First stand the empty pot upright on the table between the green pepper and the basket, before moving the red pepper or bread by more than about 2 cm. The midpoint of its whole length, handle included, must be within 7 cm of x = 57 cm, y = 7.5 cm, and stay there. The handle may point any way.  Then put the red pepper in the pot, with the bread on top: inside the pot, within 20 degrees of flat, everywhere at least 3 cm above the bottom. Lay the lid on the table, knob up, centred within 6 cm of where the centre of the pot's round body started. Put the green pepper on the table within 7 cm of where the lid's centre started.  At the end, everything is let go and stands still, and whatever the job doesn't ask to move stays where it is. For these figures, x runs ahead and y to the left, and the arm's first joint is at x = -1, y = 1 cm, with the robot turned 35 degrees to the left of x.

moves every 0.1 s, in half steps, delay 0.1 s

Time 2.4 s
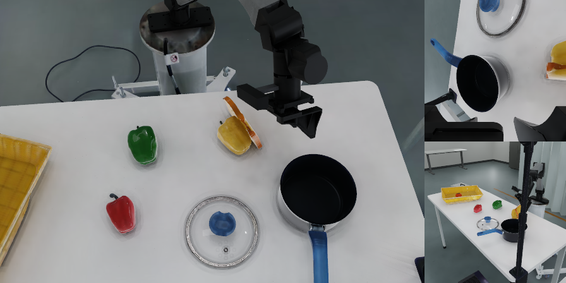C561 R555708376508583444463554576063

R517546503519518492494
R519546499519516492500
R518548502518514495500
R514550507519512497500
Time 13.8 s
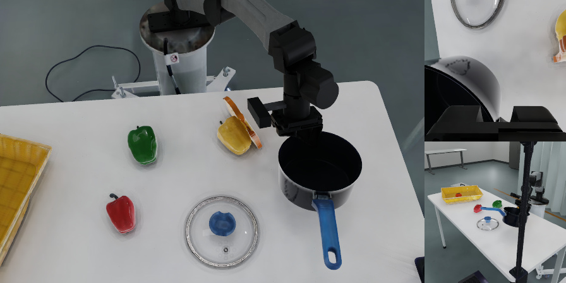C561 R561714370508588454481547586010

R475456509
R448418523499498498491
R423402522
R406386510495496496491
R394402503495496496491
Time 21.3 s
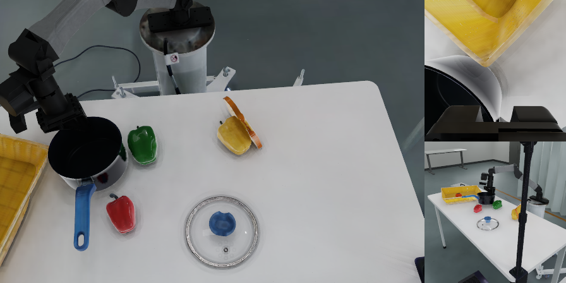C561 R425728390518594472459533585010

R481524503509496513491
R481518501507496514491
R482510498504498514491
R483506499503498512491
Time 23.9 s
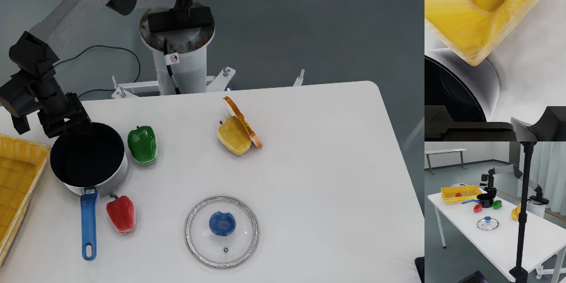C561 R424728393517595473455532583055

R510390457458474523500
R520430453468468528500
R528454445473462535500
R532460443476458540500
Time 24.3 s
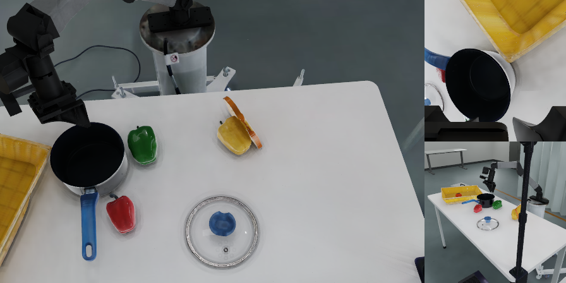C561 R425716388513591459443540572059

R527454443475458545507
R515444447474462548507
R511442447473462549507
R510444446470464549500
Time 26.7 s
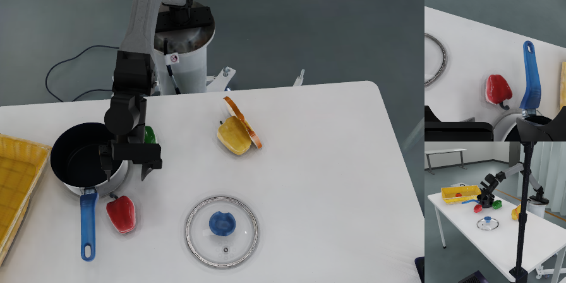C561 R449724353490571431405472485073

R501486483491494508500
R500488486492496506500
R499490488493498504500
R498488489493498504500
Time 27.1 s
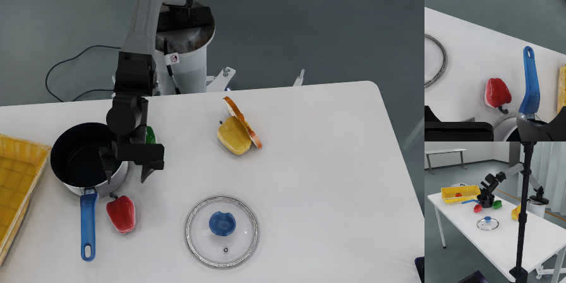C561 R449723352489570429406469484073

R498488489493498504500
R501490490495498503500
R501490494
R502492496
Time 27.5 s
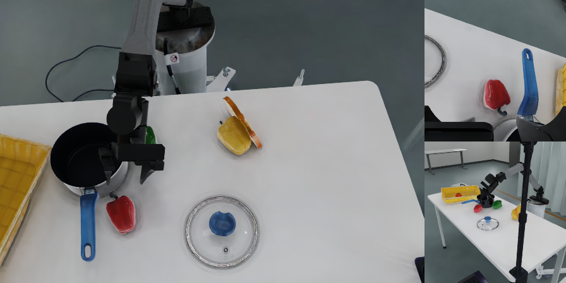C561 R448723351489568428407467483073

R501494497
R499494498
R498494501
R498496501
R500496500
R498496501
R498496501
R500496500
R500496500
R500496500
R500496500
R500496500
R500496500
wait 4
R500506478
R498514458499502498500
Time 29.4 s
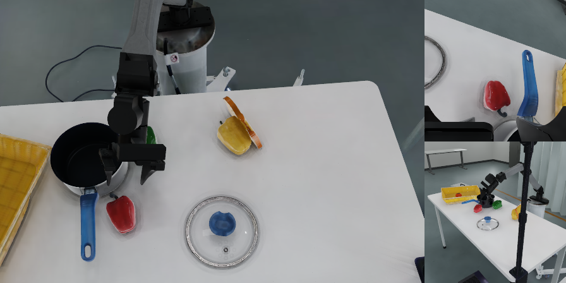C561 R449722351489568427407467483073

R496530443
R496562447505502497500
R499576477514502496500
R499586491516502494500
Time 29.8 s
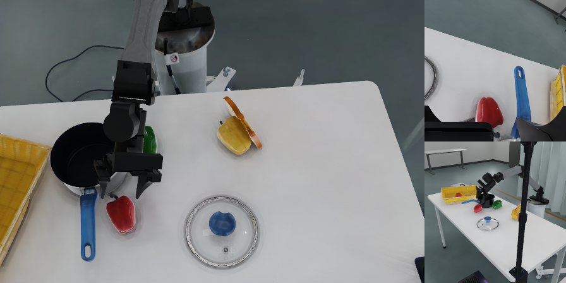C561 R447720340488562423407465486073

R497578495514502496500
R495566489509502496500
R496560486507502496500
R496556491507502496500
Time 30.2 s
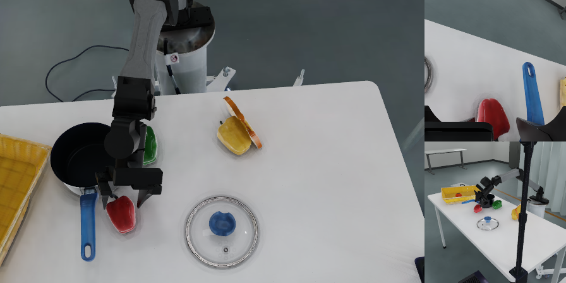C561 R447727338488565425407466485073

R498554494508500497500
R497552495507500496500
R497550495507500496500
R495552496507500496500
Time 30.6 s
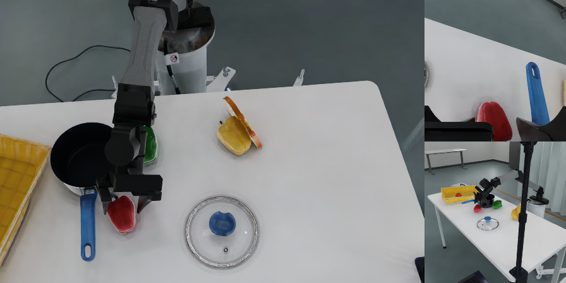C561 R447730336488565425407466485073

R494550494507500496500
R494546499508500497500
R496542501508500497500
R497540507508500497500
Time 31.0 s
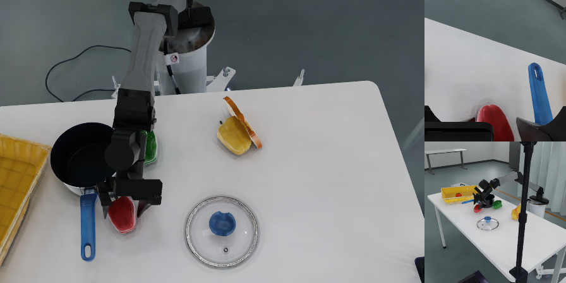C561 R447732334488565425407466485073

R497538507508500497500
R496540508508500497500
R497540507508502497500
R497536507507502496500
R497530507507500496500
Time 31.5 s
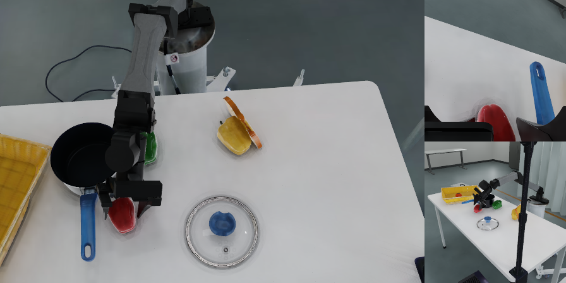C561 R446735335488566426407466485073

R498514504
hold
R501490497
R503492498
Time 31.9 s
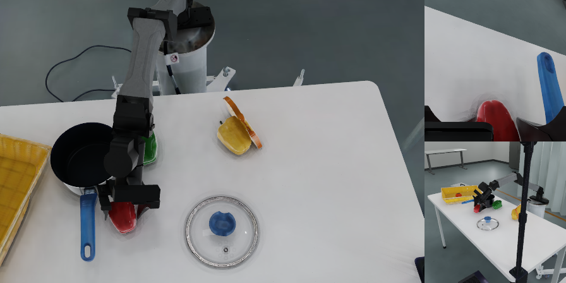C561 R445738336488568428407468485073

R503496498
R502496499
R502496499
R502496499
R502496499
R500496500
R502496499
R502496499
R502496499
R500496500
R502496499
R500496500
R502496499
R502496499498500501460
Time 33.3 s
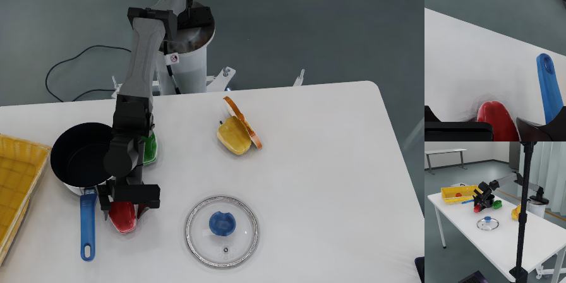C561 R446738336489568427406468484073

R502496499498500501460
R500496500498500501460
R500496500498500501460
R500498500500500500460
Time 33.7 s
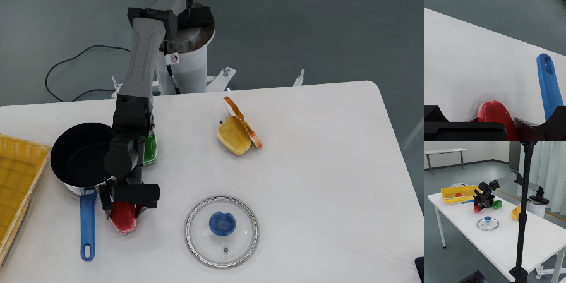C561 R446738336489568427406468484061

R502496499498500501460
R502474499
R499454498
R499418506
R501388512
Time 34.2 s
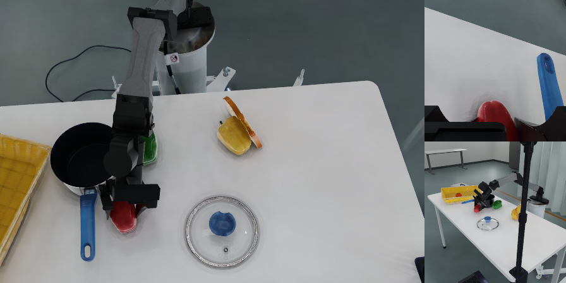C561 R446736336489568427406468484061

R498382530502500499490
R495386551506500498490
R489402560509502496490
R482416560509502496490
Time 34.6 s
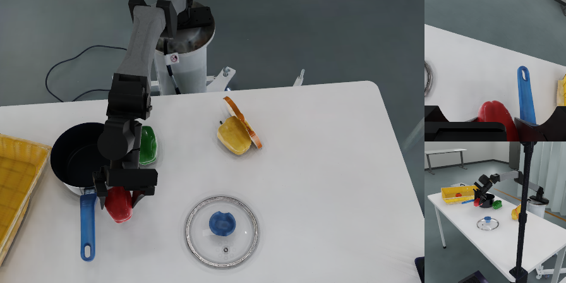C561 R446721338489567427407468485061

R481444544505502497490
R483470533506502498490
R491488523
R497498514
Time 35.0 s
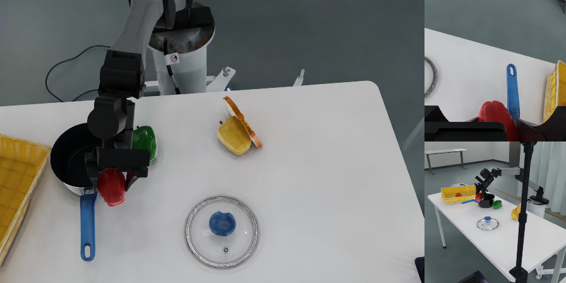C561 R444712343489568428406469486061

R499496510
R498494508
R499492506
R498494501
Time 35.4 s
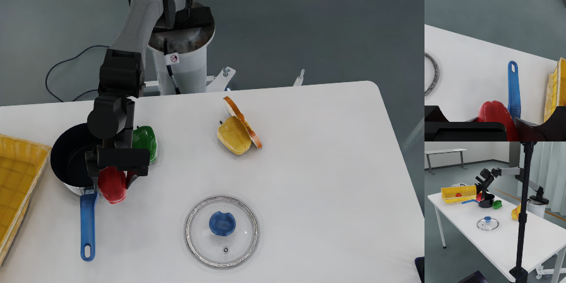C561 R444712344489570429406470485061

R497496499
R497496499
R496496498
R496500498
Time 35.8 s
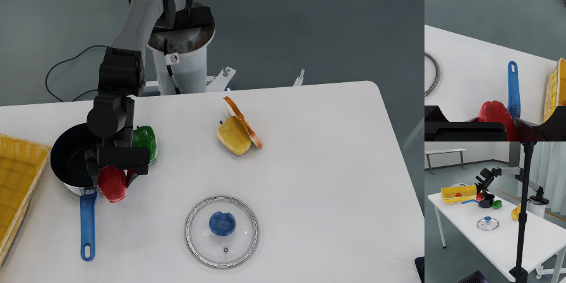C561 R444712344489570429406470485061

hold
R497504499
R500506500
R500506500
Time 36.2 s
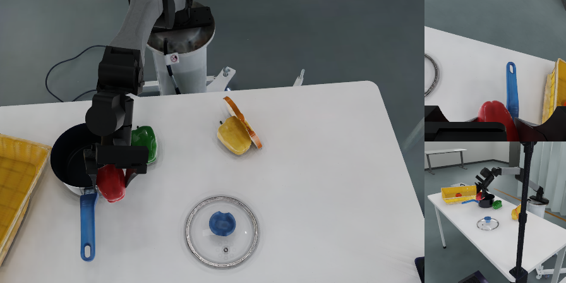C561 R444711344489569429406470485061

R500506500
R500506500
R500506500
R500506500
R500506500
R502506499
R502504499
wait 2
R487480523503500498490
R474456548506502494490
R458454566511504491490
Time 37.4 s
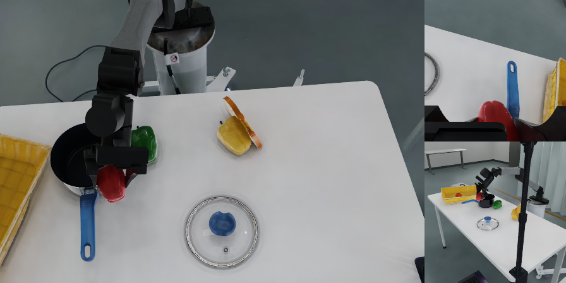C561 R443712345490570430406471484061

R447446579511504491490
R445450577511504491490
R453462577513502491490
R459488568515500490490
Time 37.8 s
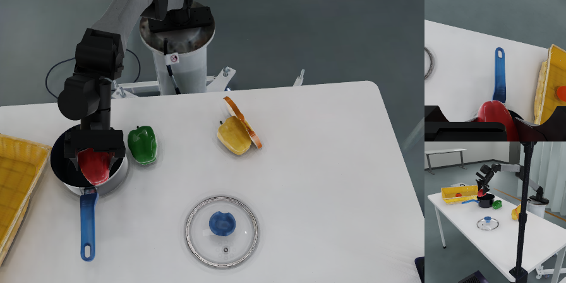C561 R433707355490574434404475487060

R462510559517498489490
R469528544513498491490
R476546535512498492490
R488564522510498493490
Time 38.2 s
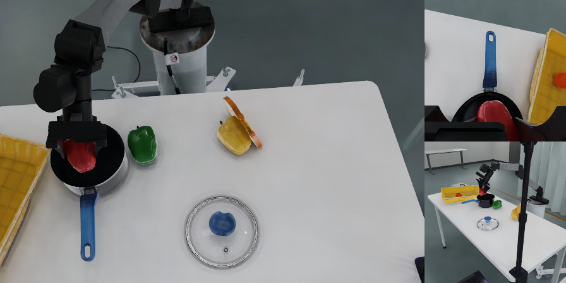C561 R425711363493580440403481487060

R496562505
R497544485491498501490
R496526476485498503490
R491498468480498506490
